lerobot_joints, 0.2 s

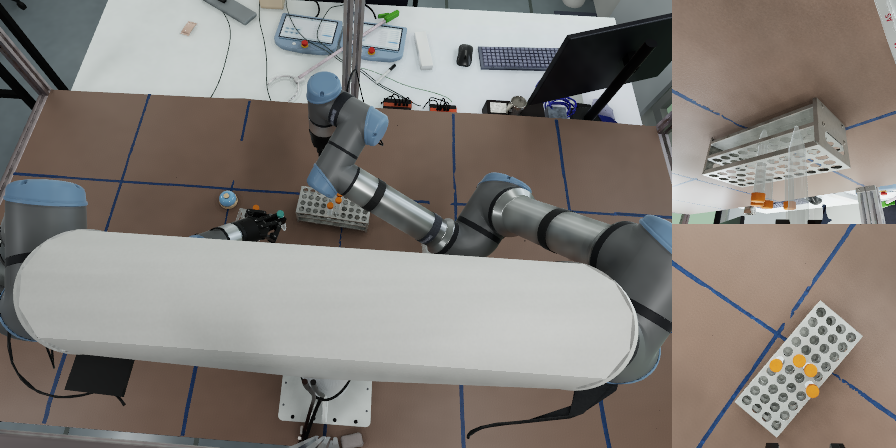R joints 41 -17 83 -119 117 113, 521 44 333, 0 0 -100, -83 -57 0, 36. L joints -19 -96 -110 -157 -71 -212, 406 180 186, 61 -57 -56, 67 74 -3, 15. Camera -151 -27 1394, 42 3 -91, 7 -100 0
{"right_j1.pos": 41.4, "right_j2.pos": -17.2, "right_j3.pos": 83.2, "right_j4.pos": -119.2, "right_j5.pos": 117.5, "right_j6.pos": 113.3, "right_grip.pos": 41, "left_j1.pos": -19.2, "left_j2.pos": -95.6, "left_j3.pos": -110.0, "left_j4.pos": -156.8, "left_j5.pos": -70.6, "left_j6.pos": -212.2, "left_grip.pos": 17}

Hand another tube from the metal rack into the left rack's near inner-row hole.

{"right_j1.pos": 41.4, "right_j2.pos": -17.2, "right_j3.pos": 83.2, "right_j4.pos": -119.2, "right_j5.pos": 117.5, "right_j6.pos": 113.3, "right_grip.pos": 41, "left_j1.pos": -7.4, "left_j2.pos": -79.9, "left_j3.pos": -114.9, "left_j4.pos": -164.0, "left_j5.pos": -52.5, "left_j6.pos": -216.9, "left_grip.pos": 0}
